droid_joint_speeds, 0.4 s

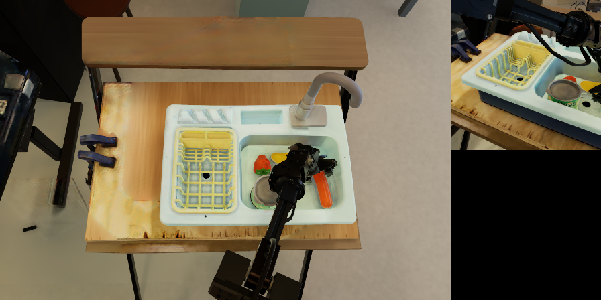R joints -23 23 1 -26 48 -24, 364 -221 17, 12 -45 -88, -23 85 -47, 36. Camera 145 3 766, 34 -3 -94, 0 -100 4

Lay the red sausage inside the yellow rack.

[0.00, 0.00, 0.00, -0.01, -0.02, 0.00, 1.00]
